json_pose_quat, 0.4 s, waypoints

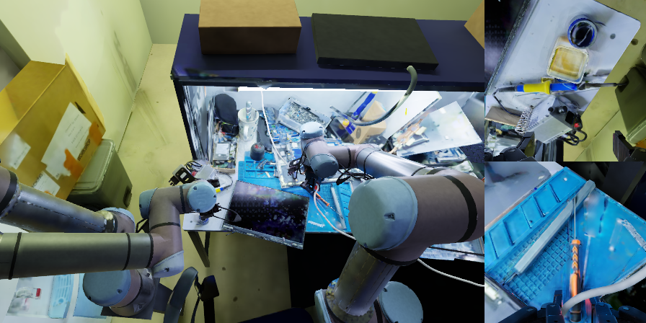R 416 -244 26, -24 -25 -94, -72 69 0, 29. L 351 214 122, 53 23 -82, -40 92 0, 87. Camera -85 32 992, 54 3 -84, 8 -100 2
{"right": {"position": [0.416, -0.244, 0.026], "rotation": [0.159, 0.384, -0.907, 0.070], "gripper": 0.029}, "left": {"position": [0.351, 0.214, 0.122], "rotation": [0.295, -0.197, 0.933, 0.061], "gripper": 0.087}}

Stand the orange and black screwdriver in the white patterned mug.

{"right": {"position": [0.415, -0.245, 0.022], "rotation": [0.161, 0.379, -0.909, 0.067]}, "left": {"rotation": [0.294, -0.197, 0.933, 0.061]}}
